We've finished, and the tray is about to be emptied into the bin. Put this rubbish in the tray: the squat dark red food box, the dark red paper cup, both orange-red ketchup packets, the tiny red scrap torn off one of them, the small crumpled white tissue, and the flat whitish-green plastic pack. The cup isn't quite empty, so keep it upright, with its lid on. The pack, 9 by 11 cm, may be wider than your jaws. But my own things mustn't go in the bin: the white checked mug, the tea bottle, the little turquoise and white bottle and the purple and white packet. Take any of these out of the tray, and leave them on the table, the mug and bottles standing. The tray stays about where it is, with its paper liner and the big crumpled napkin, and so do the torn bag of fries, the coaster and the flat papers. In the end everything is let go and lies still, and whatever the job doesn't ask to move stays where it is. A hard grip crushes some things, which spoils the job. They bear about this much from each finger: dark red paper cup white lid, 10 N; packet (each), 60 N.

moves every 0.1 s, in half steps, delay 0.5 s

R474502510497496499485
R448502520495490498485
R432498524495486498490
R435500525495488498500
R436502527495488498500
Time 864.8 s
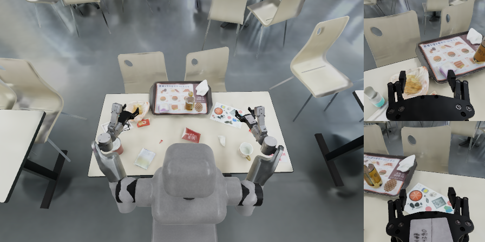C563 R584745390475529592597502526068e577769268 L429743393531526591595499468070e430769271

R434502528495488498500
R435502525496488495500
R435504525496486495500
R436506527497486497500
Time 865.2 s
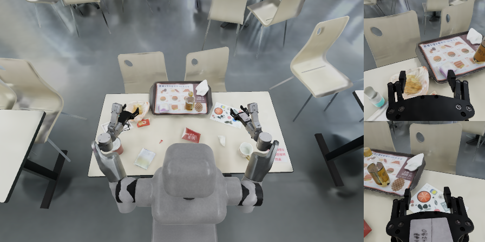C563 R572746394468533589594502534056e578769273 L429743393531526591595499468070e430769271

R436506527497486497500
R435504525494486496500
R434502524494486496500
R434498524494486496500
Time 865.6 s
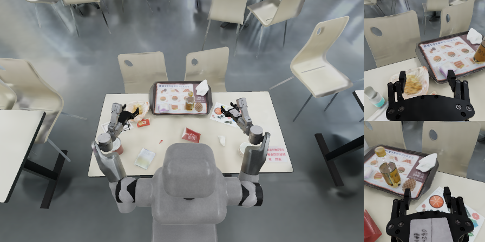C563 R560747399462536585591500541056e578769279 L429743393531526591595499468070e430769271

R433498522494486496500
R431494522494486496500
R433494520491486495500
R458494512497492497500
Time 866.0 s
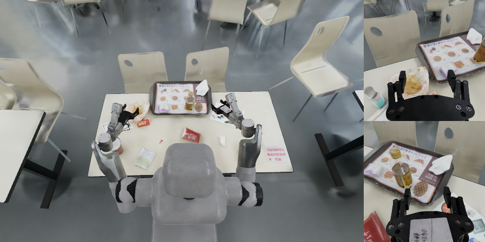C563 R546748404454541579586500551056e579767289 L429743393531526591595499468070e430769271

R465498516499494496500
R464506518497494497500
R460502520497494497500
R477502511
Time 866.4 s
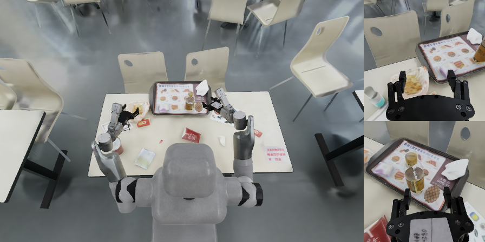C563 R533747408448546572581500558056e578764298 L429743393531526591595499468070e430769271

R483504511
R486508514498498501500
R484508513
R487504511
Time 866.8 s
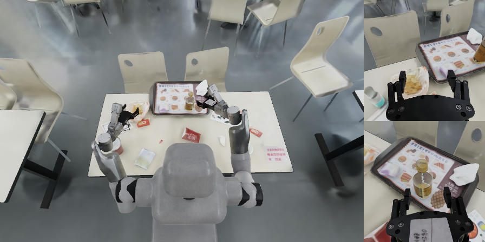C563 R527748411447549569579500561056e577762303 L429743393531526591595499468070e430769271

R488504509
R490504508
R488506509499498498500
R488506509
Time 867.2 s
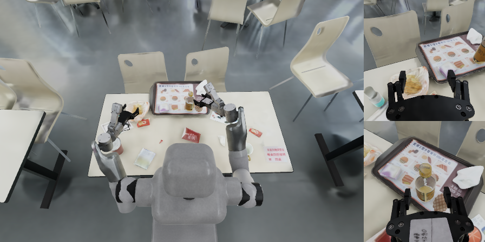C563 R524749413446549568579500562056e575761305 L429743393531526591595499468070e430769271

R494502507
R497500503
hold
hold
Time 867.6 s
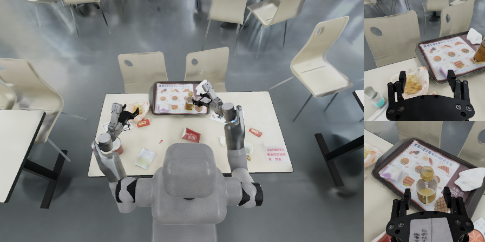C563 R522751415446550568578500562056e574761307 L429743393531526591595499468070e430769271

hold
R487510516
R476522531
R480516521
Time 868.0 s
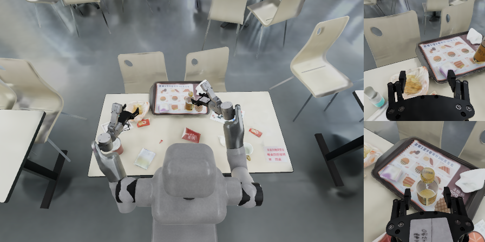C563 R521751417446550568578500563056e572760308 L429743393531526591595499468070e430769271

R486514518
R485514523
R481518523
R488510513
R492508512
R492508512
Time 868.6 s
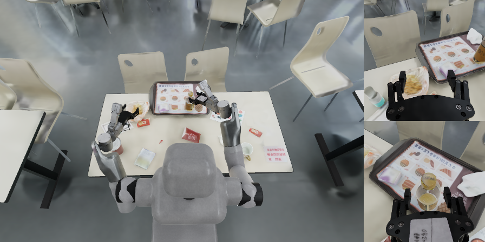C563 R518754421446550568578500563056e570760310 L429743393531526591595499468070e430769271

R491508510
R493506509e507494508
R494506511e510492509
R496508512
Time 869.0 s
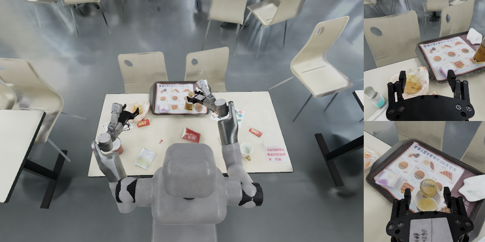C563 R515757425446550567578500563056e568759312 L429743393531526591595499468070e430769271

R494508511
R496504506
hold
hold
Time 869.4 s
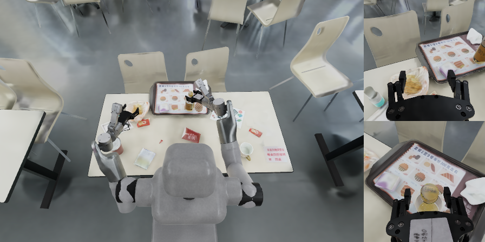C563 R513758427446550567578500563056e567758313 L429743393531526591595499468070e430769271

hold
hold
R500500500500500500460
R500500500500500500460
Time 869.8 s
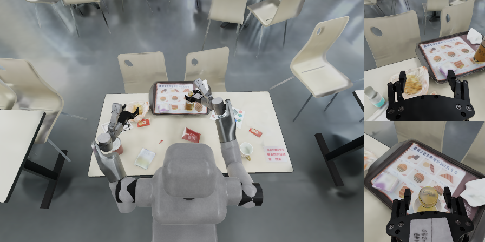C563 R512759428446550567578500563056e567758314 L429743393531526591595499468070e430769271

R500500500500500500460
R500502500500500500472
R500502500500500500472
R500502500500500500472
R507472502
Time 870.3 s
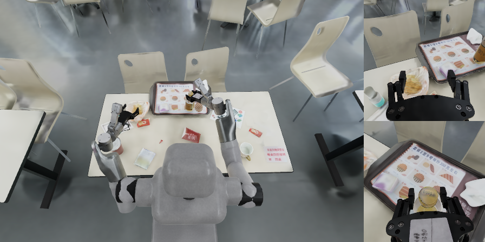C563 R512759428446550568578500563029e567758314 L429743393531526591595499468070e430769271

R517444504
R536436516
R554446522
R568474525
R570486526
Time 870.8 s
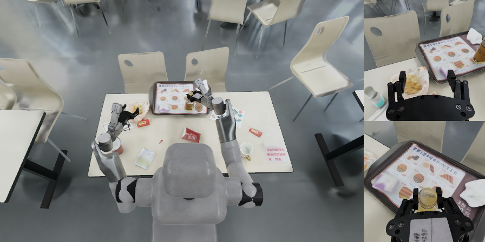C563 R513758427446551567578501563029e568757315 L429743393531526591595499468070e430769271

R572496525
R572496525
R572496525
R572494525
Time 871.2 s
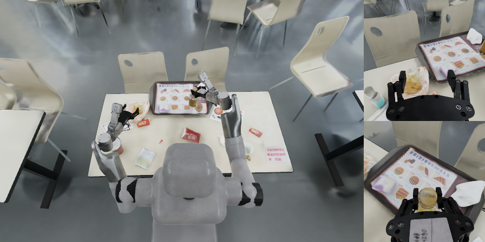C563 R523749431445550567578500563029e574752319 L429743393531526591595499468070e430769271

R572492525
R572492525
R571492524
R573494523
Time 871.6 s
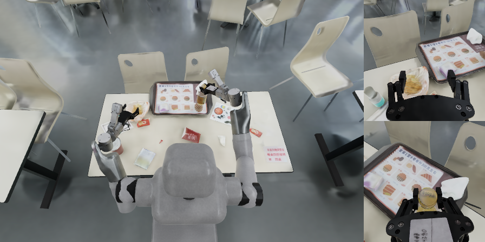C563 R535749436445550567578500563029e581749320 L429743393531526591595499468070e430769271

R573498523
R571500524
R571502524
R569506522
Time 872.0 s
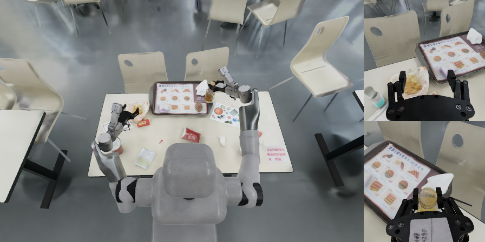C563 R549749440445550567578500563029e586744322 L429743393531526591595499468070e430769271

R544502513
R534508510
R535512512
R539516511
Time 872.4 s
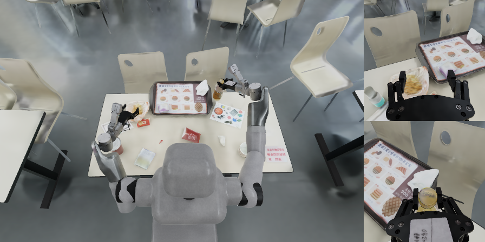C563 R563750445445550567578500563029e591738324 L429743393531526591595499468070e430769271

R524506508
R512508504
R508514503
R507516502
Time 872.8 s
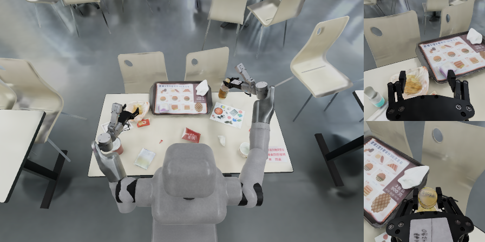C563 R572753448445550567578500563029e592734326 L429743393531526591595499468070e430769271

R505512502
R503508503
R503508503
R503508503
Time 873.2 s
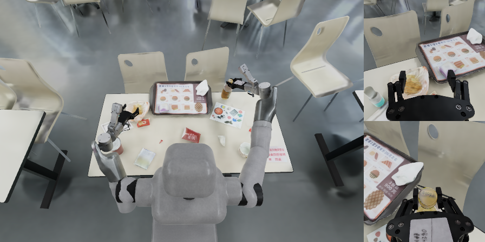C563 R576756449446550568578500563029e593731327 L429743393531526591595499468070e430769271

R503510503
R503504503
hold
hold
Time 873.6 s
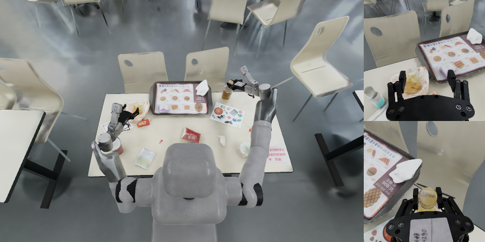C563 R577759449446550567578500563029e592731328 L429743393531526591595499468070e430769271

hold
hold
R505492491500500500535
R511486485500500500535
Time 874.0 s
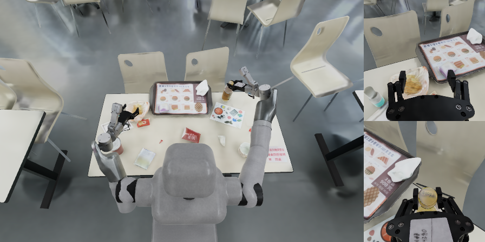C563 R578760449446550568578500563029e592731328 L429743393531526591595499468070e430769271

R526482468500498500530
R538480455497498499511
R547494445491492495500
R547510443488486492500
R549520444487484488500
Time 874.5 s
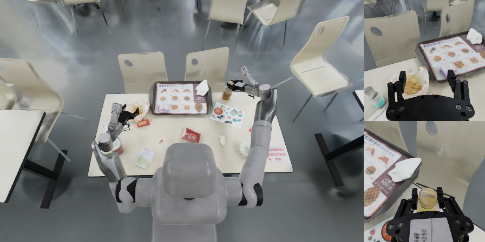C563 R579758447445550567577500563057e595731326 L429743393531526591595499468070e430769271

R547520445487484488500
R548522447487486490500
R546526448490486491500e535472484
R546528448493488492500e535474480
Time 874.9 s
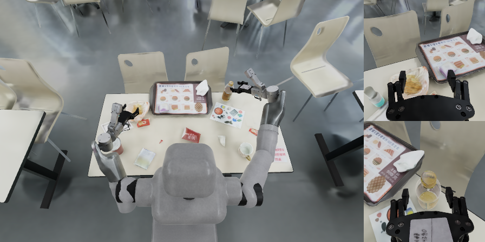C563 R587758436442556559572501569063e601731322 L429743393531526591595499468070e430769271

R551536444490488491500
R545536446491488495500
R548538447493490494500
R547540445493490494500
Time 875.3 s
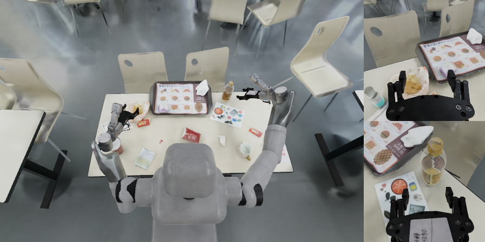C563 R593761427440563549565502576063e606727320 L429743393531526591595499468070e430769271

R547542443493490494500
R549542444495492493500
R548540442495494493500
R544538442495494493500
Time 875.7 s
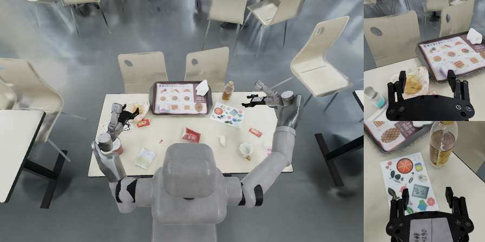C563 R602768416438567541558503582063e612721316 L429743393531526591595499468070e430769271

R542534443495494493500
R539532442495496493500
R541530439494498491500
R538528438496500489500
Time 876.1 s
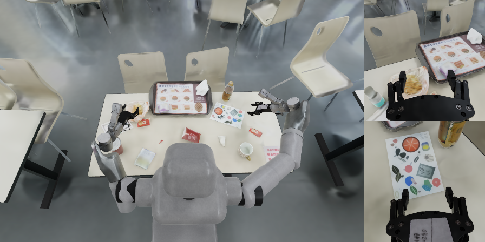C563 R610775405437569536552503585063e617716311 L429743393531526591595499468070e430769271

R536526439496500489500
R523516459495500493500
R518516465497502493500
R516516464497502493500
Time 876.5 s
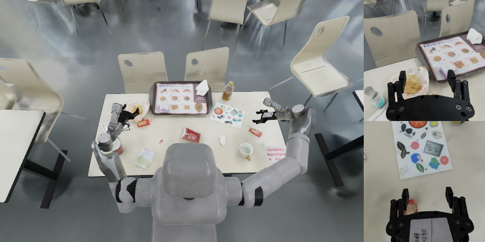C563 R618781394440573532550503587063e622715305 L429743393531526591595499468070e430769271

R522518457495502493500
R513512473
R507516480499502496500
R502520484e505488490
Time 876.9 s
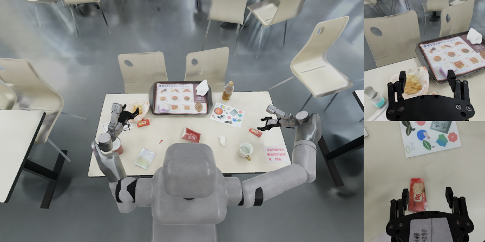C563 R624785385445578531550501586063e626713296 L429743393531526591595499468070e430769271

R502520484497500497500e504488494
R504516488
R502510493
R503512490499502498500
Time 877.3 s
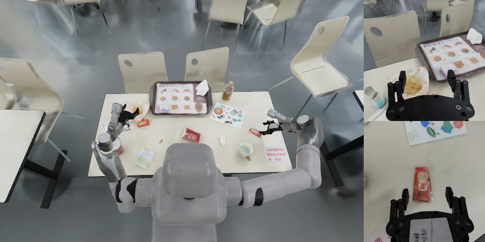C563 R626788380448580531552500586063e628711292 L429743393531526591595499468070e430769271

R504514488
R502514489499500496500
R502508493
R499504496
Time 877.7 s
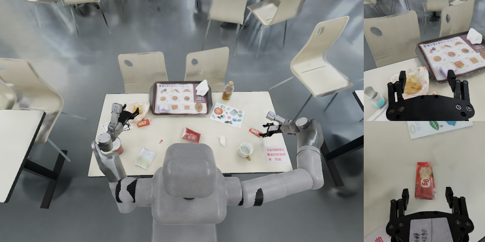C563 R627790378449581530552500586063e628710291 L429743393531526591595499468070e430769271

R500502496
R500502496
R501502497
hold
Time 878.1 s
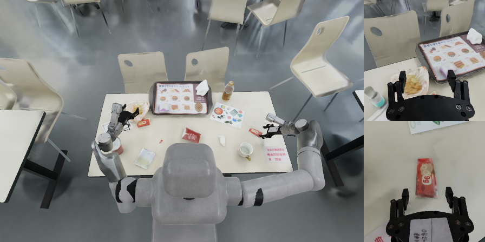C563 R627792377451582530552499585063e629710289 L429743393531526591595499468070e430769271

hold
hold
hold
hold
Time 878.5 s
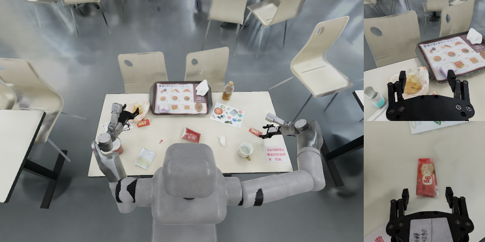C563 R627792377451582530552500585063e628710290 L429743393531526591595499468070e430769271

R495516504497500497500
R490528506494500491500
R484530508494498491500
R489516504
R492512507499500498500
R496512506499500496500
R493514505496500495500
R493512505
R492508507499498498500
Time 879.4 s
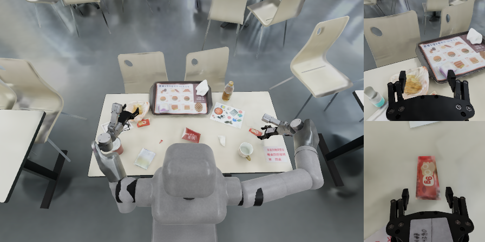C563 R625798378456585527552500586063e628711291 L429743393531526591595499468070e430769271

R493510505499498496500
R494510507
R494504507
R496502501
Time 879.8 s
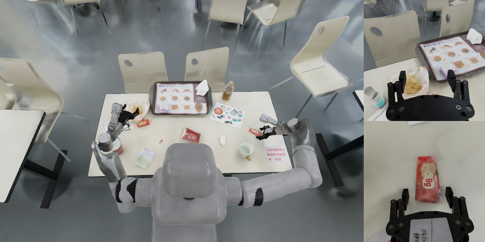C563 R625800378458587525552500585063e627712293 L429743393531526591595499468070e430769271

hold
hold
hold
hold
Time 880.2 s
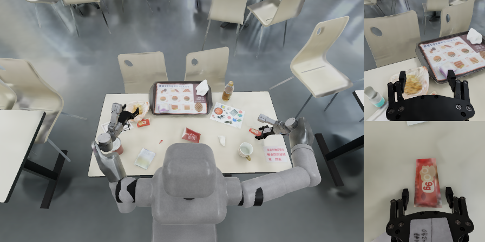C563 R624802379459588525552500586063e627712294 L429743393531526591595499468070e430769271

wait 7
R498502501499500498460
R498502501499500498460
R499500498499500498460
R501500497499500498460
R501500497500500500461
R501500497498500501461
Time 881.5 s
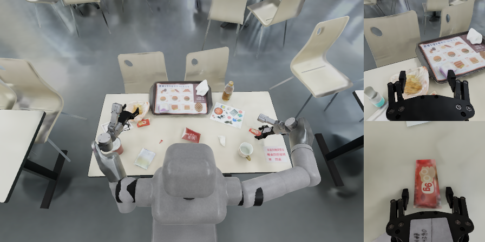C563 R624802379459588525552500585046e627712294 L429743393531526591595499468070e430769271

R491474504
R483448511501502502490
R462444530506506504490
R451456539506510504490
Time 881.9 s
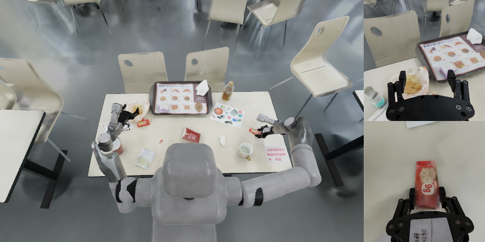C563 R624802379460588525552500585040e627712293 L429743393531526591595499468070e430769271

R439474543504508505490
R440480545504508505490
R436488544507508506490
R436492544507508506490
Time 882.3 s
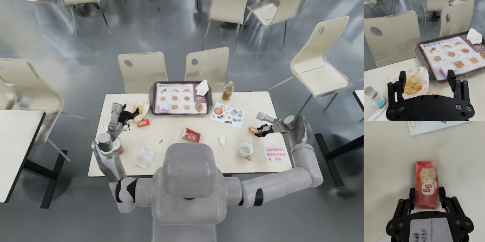C563 R619795382460588526555500583040e627710293 L429743393531526591595499468070e430769271

R436498540504508505490
R434500541504508505490
R434498541504508505490
R434498541504508505490
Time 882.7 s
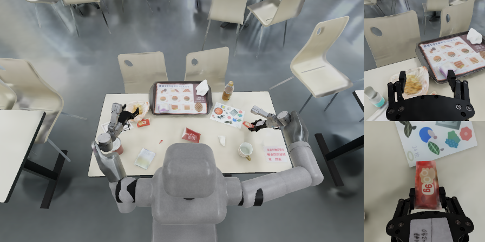C563 R608792390459586531560500580040e627711294 L429743393531526591595499468070e430769271

R434494541505508507490
R434494539505508507490e484528519
R435494538506508504490e482532520
R434494539504508505490
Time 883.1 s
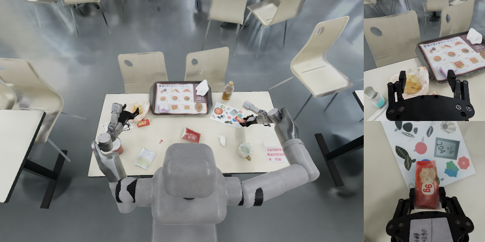C563 R595793399460584537567499574040e625714299 L429743393531526591595499468070e430769271

R434492539505510507490
R432488541507510506490
R433490537506508504490
R433486537506508504490
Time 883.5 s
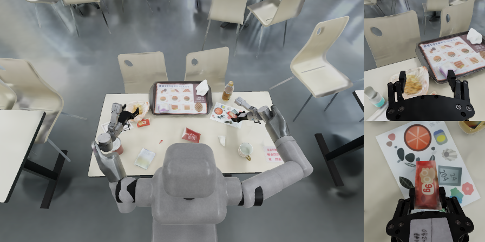C563 R584792406460582542571499570040e622717303 L429743393531526591595499468070e430769271

R433486537504508505490
R433488537504508505490
R434490539507510506490
R436490540507510506490e458536525
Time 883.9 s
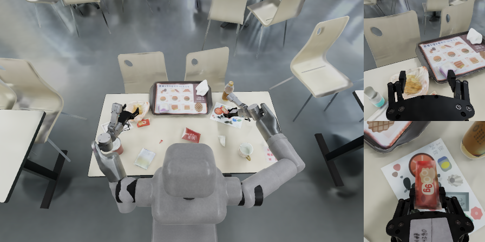C563 R570791415461579548577498564040e617723309 L429743393531526591595499468070e430769271

R437492537504510505490
R436492540505512507490
R436494540505510507490
R436496540504510505490
